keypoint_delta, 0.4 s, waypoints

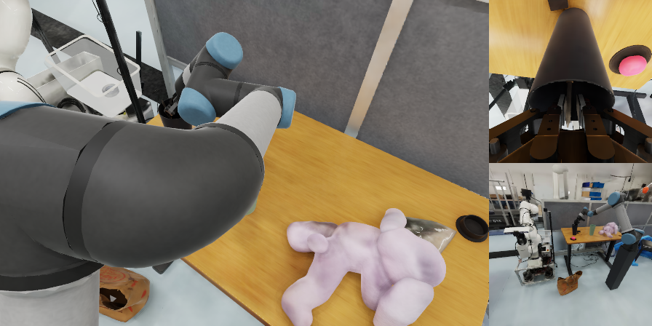R -204 595 643, -57 78 25, -41 0 -91, 14. Camera 760, 0 80 60, 100 1 0

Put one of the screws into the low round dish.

R508351488502501506497501493
